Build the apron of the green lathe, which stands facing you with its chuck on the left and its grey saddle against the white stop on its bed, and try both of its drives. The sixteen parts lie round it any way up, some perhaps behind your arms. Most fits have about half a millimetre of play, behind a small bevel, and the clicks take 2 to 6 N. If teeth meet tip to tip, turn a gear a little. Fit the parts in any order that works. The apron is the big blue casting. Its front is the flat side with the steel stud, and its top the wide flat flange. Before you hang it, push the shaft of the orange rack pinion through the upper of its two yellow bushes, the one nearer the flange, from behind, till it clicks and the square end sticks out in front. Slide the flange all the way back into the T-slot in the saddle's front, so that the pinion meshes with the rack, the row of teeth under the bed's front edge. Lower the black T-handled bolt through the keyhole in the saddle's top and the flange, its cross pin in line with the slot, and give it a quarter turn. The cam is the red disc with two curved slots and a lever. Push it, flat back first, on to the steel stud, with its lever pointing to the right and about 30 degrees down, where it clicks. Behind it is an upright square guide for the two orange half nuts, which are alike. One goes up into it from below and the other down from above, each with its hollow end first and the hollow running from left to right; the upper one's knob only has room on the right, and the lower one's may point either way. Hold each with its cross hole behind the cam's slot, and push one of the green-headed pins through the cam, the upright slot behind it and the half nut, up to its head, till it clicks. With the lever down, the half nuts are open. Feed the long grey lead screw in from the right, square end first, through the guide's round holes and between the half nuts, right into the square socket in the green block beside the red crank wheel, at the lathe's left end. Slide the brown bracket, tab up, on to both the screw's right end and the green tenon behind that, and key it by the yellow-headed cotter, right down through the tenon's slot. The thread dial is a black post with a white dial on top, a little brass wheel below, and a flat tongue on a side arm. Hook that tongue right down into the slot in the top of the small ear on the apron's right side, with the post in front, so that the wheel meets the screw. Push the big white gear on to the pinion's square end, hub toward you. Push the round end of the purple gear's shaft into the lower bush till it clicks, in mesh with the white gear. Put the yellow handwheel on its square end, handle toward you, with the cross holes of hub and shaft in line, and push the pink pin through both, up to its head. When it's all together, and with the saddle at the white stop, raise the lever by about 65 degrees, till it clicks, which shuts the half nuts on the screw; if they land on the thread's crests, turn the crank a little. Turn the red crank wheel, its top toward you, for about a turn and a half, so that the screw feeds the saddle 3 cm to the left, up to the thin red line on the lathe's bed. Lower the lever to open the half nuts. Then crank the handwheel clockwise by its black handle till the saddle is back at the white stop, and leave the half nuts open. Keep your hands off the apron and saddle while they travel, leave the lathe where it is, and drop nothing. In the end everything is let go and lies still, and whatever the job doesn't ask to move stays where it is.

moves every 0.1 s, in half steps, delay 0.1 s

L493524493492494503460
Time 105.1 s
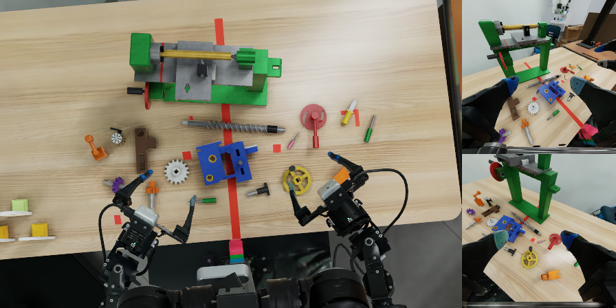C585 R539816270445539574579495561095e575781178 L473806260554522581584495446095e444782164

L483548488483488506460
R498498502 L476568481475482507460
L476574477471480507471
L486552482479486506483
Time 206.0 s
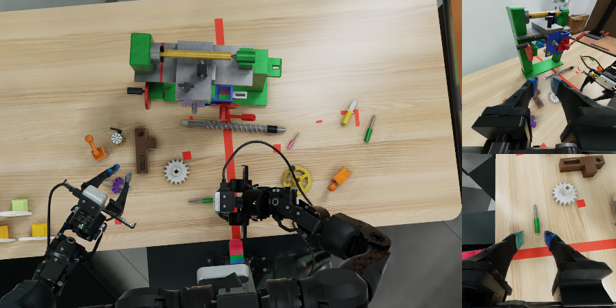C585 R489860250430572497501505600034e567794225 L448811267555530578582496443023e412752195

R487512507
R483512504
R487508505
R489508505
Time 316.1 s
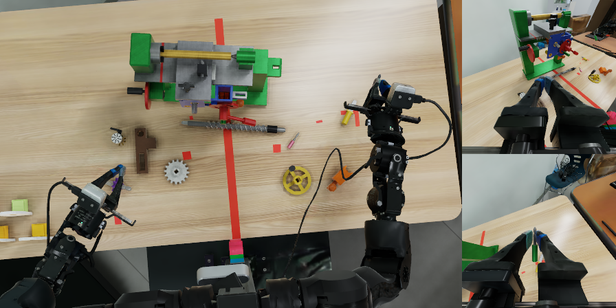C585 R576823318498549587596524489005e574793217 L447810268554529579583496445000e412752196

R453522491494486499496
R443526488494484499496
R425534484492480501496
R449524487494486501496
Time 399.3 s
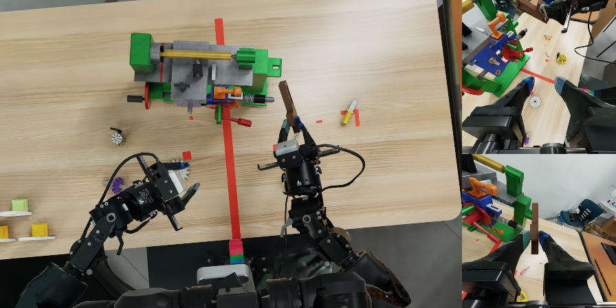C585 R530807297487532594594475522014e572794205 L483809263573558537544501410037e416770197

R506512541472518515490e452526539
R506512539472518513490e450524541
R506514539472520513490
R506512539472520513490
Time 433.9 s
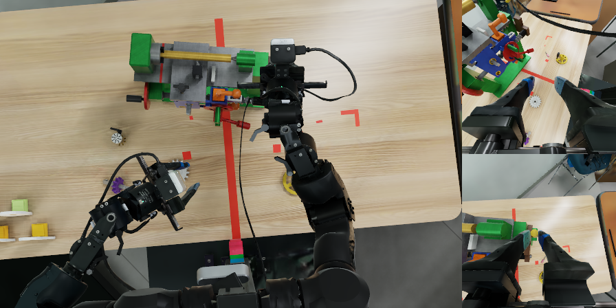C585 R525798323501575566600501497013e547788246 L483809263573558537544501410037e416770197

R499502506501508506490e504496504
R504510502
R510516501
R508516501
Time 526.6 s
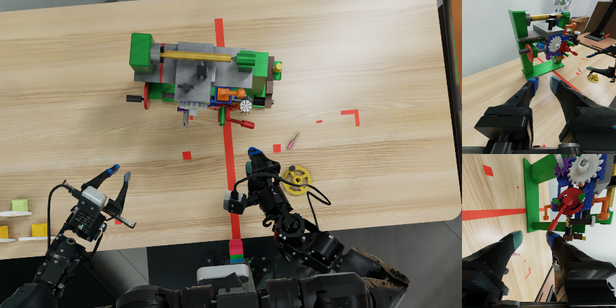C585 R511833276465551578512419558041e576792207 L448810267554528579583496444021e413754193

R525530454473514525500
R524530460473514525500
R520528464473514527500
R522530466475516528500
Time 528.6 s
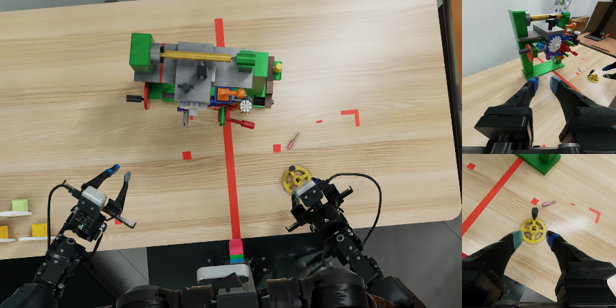C585 R541851263465571561583494555041e583782192 L448810267554528579583496444021e413754193

R500512478491504513500
R500512480491506513500
R498510480493504511500
R494506481495500508500
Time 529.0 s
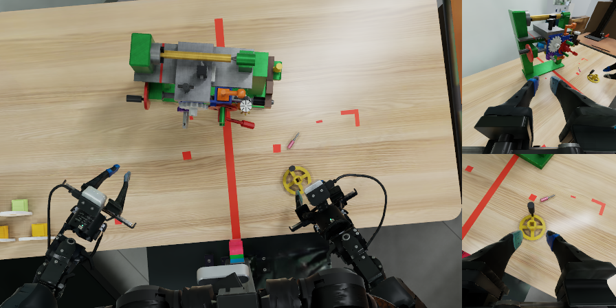C585 R543853262464572559586501550041e583781192 L448810267554528579583496444021e413754193

R488504483497498506500
R488504485497498506500
R488502485497498506500
R488502485497498506500
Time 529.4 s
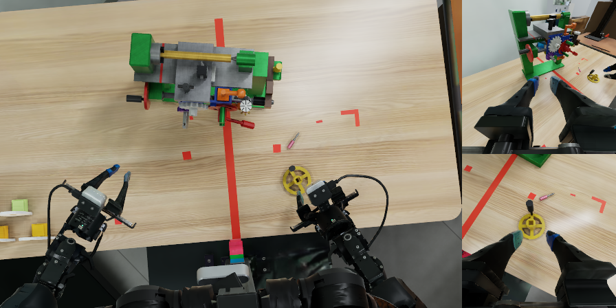C585 R543853261464572559586502550041e583781192 L448810267554528579583496444021e413754193

R489502489
R493502493
R494500495
hold
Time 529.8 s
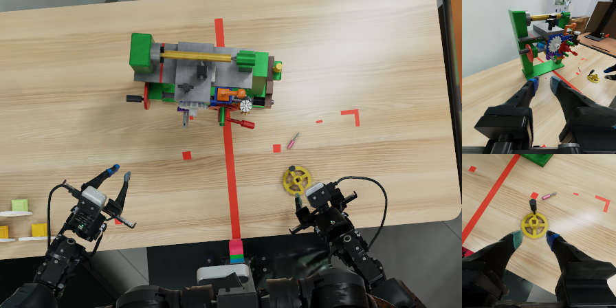C585 R542853260462572559586504551041e583781192 L448810267554528579583496444021e413754193

hold
hold
hold
R491514509
R484524516500500502500
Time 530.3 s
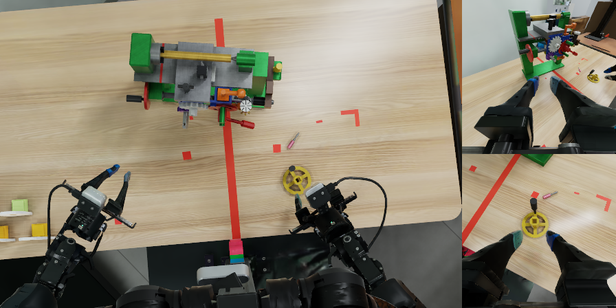C585 R542854260462572558586504551041e582782192 L448810267554528579583496444021e413754193

R482524520
R490514515
R493512511
R493514511
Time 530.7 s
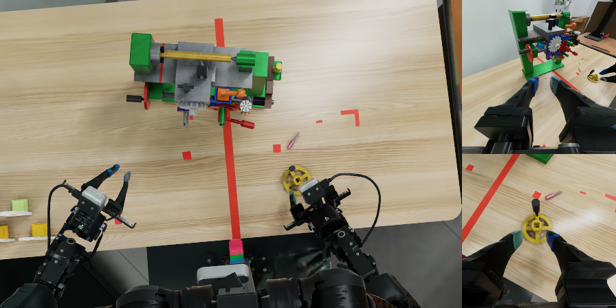C585 R539857262461572558586505551041e580785193 L448810267554528579583496444021e413754193

R493514513
R495510512
R495510510
R493510509
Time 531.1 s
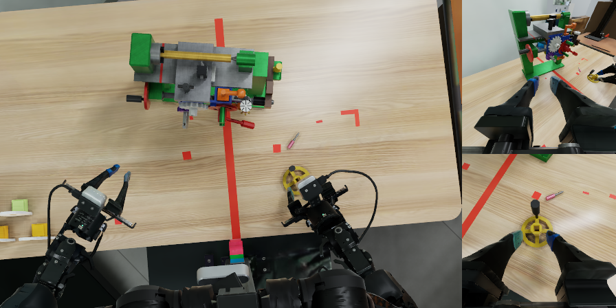C585 R538860264461572558586505551042e578788195 L448810267554528579583496444021e413754193

R493510511
R495506510500500502460
R497502506500500502460
R500500502500500500472
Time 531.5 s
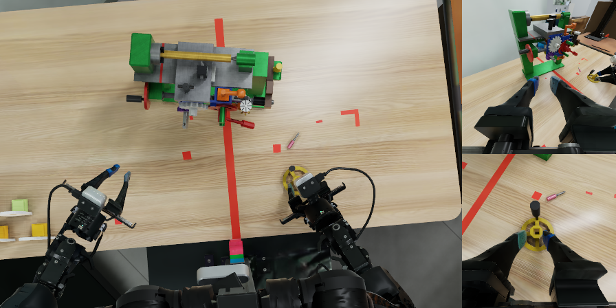C585 R537861265461572558586506551020e577789196 L448810267554528579583496444021e413754193

R500500502500500500480
R500500502502500500481
R500500502502500500481
hold
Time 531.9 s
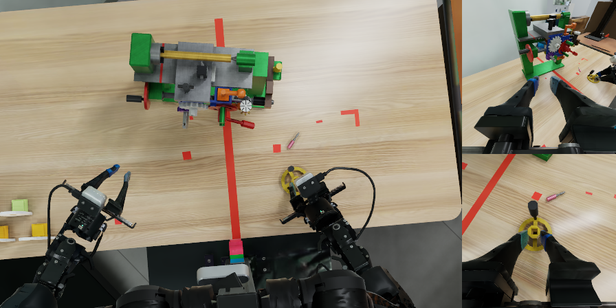C585 R537861265461571558586506551020e577789196 L448810267554528579583496444021e413754193

hold
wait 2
R498470502502498498490
R496440502503496494490
R479434508513488487490
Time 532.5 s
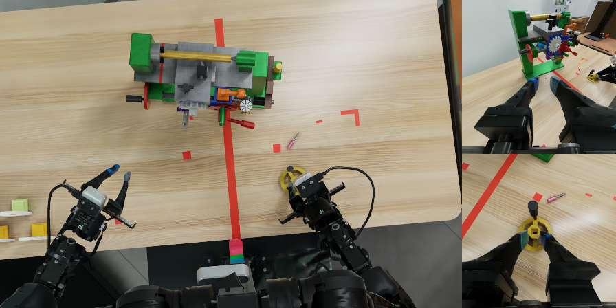C585 R537857266461572558585504552020e578788196 L448810267554528579583496444021e413754193

R467448511522480482490
R457460508522476480490
R461462510522476478490
R458460514524478478490
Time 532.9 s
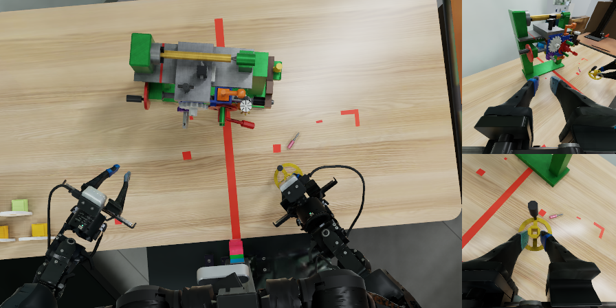C585 R531850267463570562577486562020e580786196 L448810267554528579583496444021e413754193

R458460514524478478490
R457462510522478480490
R457460510522478480490
R457460512524478480490
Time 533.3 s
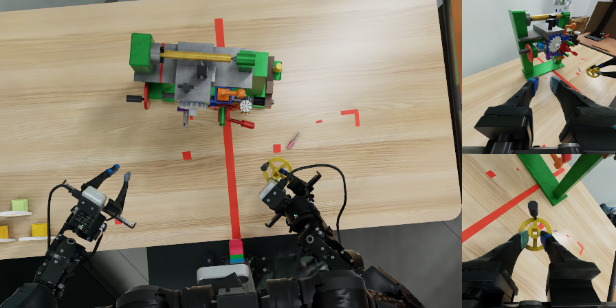C585 R523843269465565567560461570020e579788198 L448810267554528579583496444021e413754193

R455460511524478482490
R455462509522478480490
R455462509522476480490
R455462509522476480490
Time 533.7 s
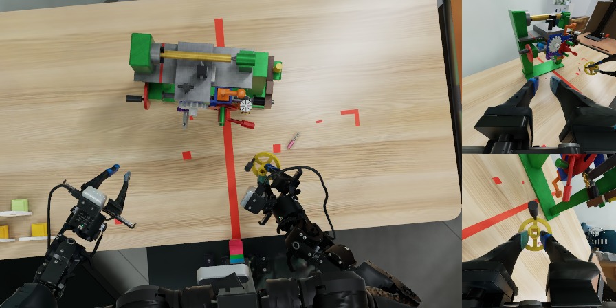C585 R516837270463560571543444570020e578789201 L448810267554528579583496444021e413754193

R457466510522478480490
R453472509522478480490
R453478509522478478490
R451484511522478478490
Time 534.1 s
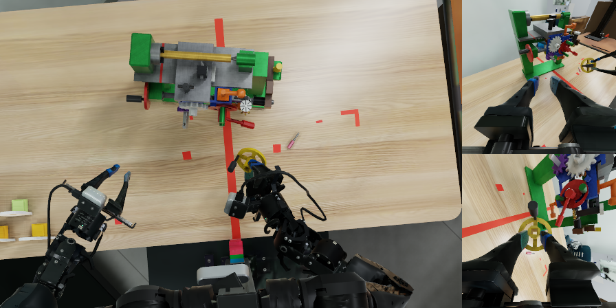C585 R506831272460554574519426564020e575792206 L448810267554528579583496444021e413754193

R451490511522478478490
R451492511523478476490
R453492511521480476490
R451494511521480476490
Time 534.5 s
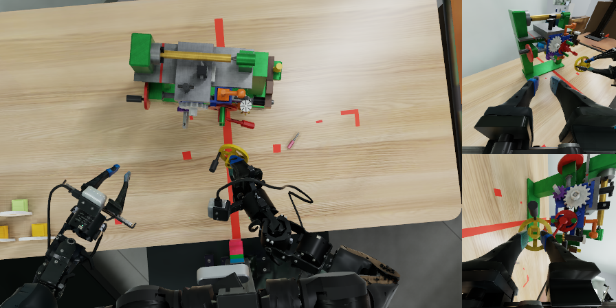C585 R497830274458550576499416555020e570795211 L448810267554528579583496444021e413754193

R451492511523478476490
R451494511523478476490
R453494511523480476490
R451494511522478478490
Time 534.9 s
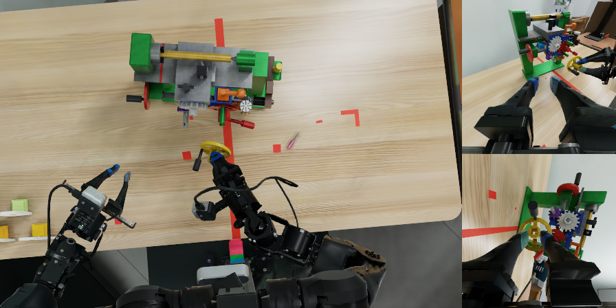C585 R488829276455545577477411539020e565797217 L448810267554528579583496444021e413754193

R451494509523478476490
R455494511521480476490e469504525
R459494508518482482490
R469496507513488487490
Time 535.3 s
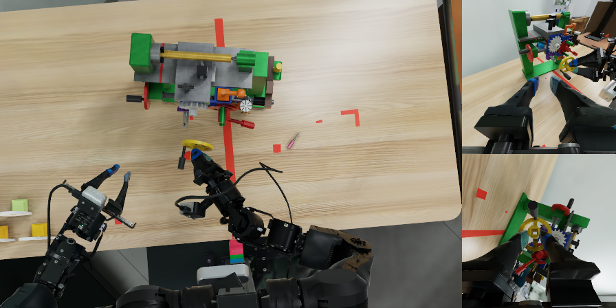C585 R479828278450541576458411521020e559798223 L448810267554528579583496444021e413754193

R477500510511490489490
R481498510509490491490
R485498511507492491490
R489498507505496492490
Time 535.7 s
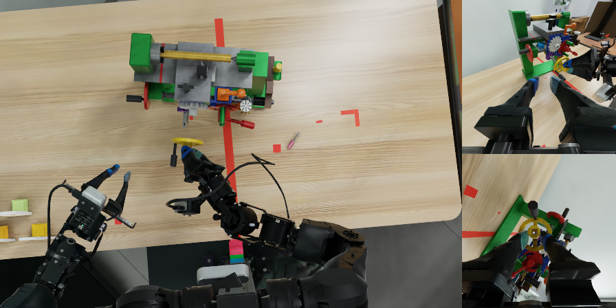C585 R474828280448540576451414511020e556798226 L448810267554528579583496444021e413754193

R493498509
R497498512
R500498516
R501498512
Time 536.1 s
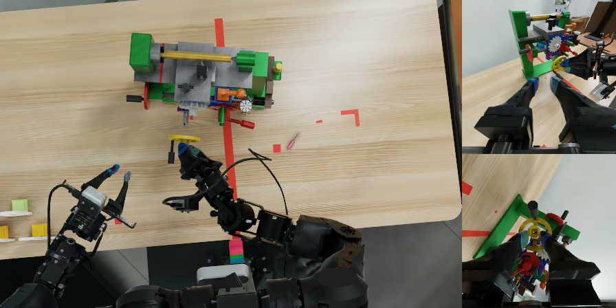C585 R473827282448540575448415509020e555798228 L448810267554528579583496444021e413754193

R501498508
hold
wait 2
R501498508502500502490
R501498514504502502490
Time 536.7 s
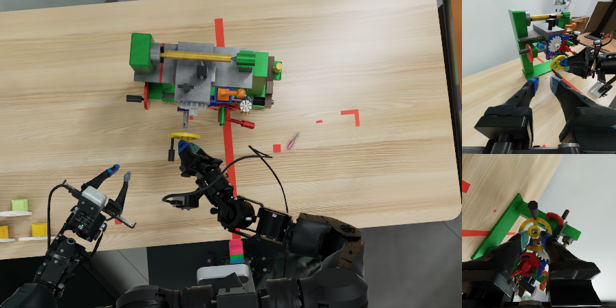C585 R473827283447539575448415509020e554797229 L448810267554528579583496444021e413754193

R502500516504504500490
R503498514504504500490
R501498510
R501498508
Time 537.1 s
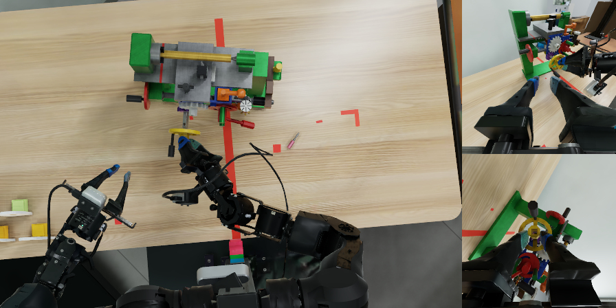C585 R473828285449538577449415508020e554797229 L448810267555528579583496444021e413754193

R501498506
R501498508
R501498508
R499498506
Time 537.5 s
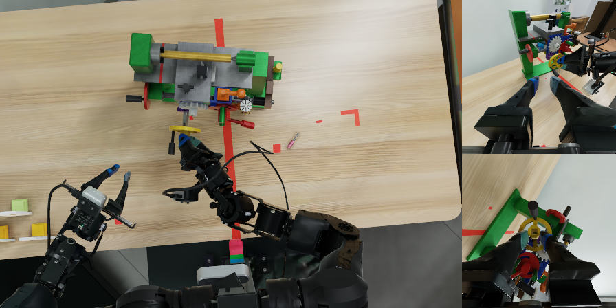C585 R474827286449538577449415508020e554797230 L448810267555528579583496444021e413754193

R499498508
R499500508
R501500506
hold
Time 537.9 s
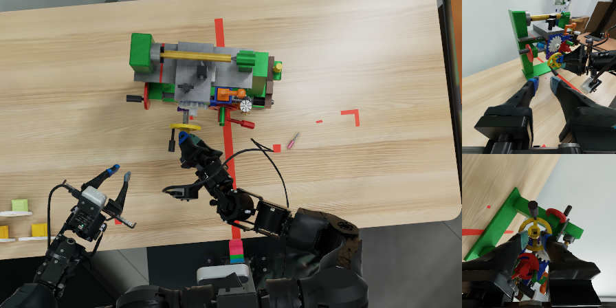C585 R474827288449537578449415507020e553797230 L448810267555528579583496444021e413754193

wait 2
R504498500
R506496503500498500490
R503498506
R505498515
R503498510
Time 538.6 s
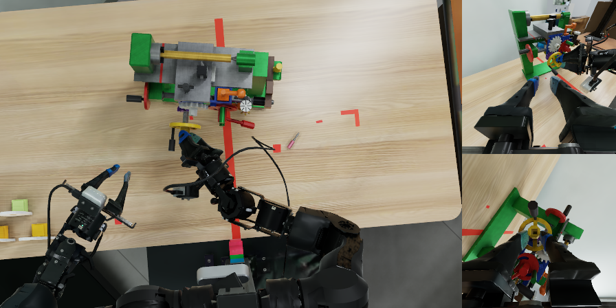C585 R473827289448538577449414507020e554797231 L448810267555528579583496444021e413754193

R503498512
R503500514
R504500519
R502498516
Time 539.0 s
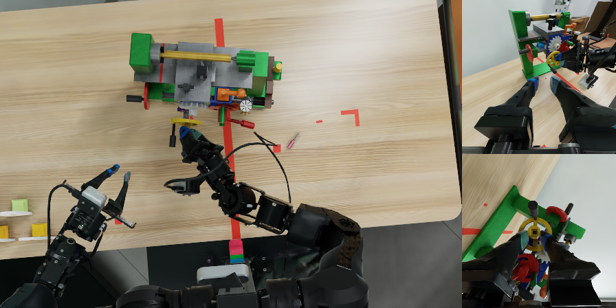C585 R474827291448538577449415507020e553796232 L448810267555528579583496444021e413754193

R502498516
R502498518
R502498518
R502498516
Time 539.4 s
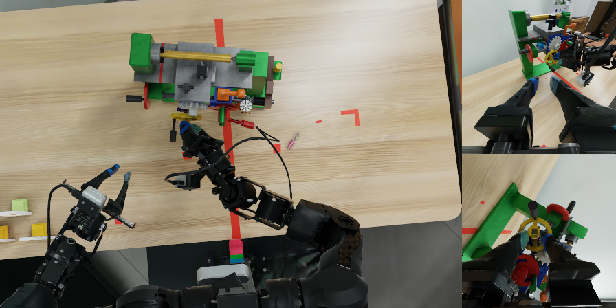C585 R474827293448538576449415507020e553796233 L448810267555528579583496444021e413754193

R507496515502502500490
R511494513504504500490
R511494511504506498490
R509494511504504498490
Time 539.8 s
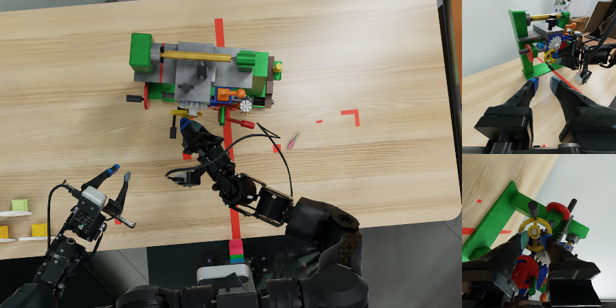C585 R474827295448538577449415507020e553795234 L448810267555528579583496444021e413754193

R509496511
R509494511
R509494509
R507494509
R507494509
R507494509
R507496509
R505496509502504500519
R505496509502504500519
R504498504500502500515
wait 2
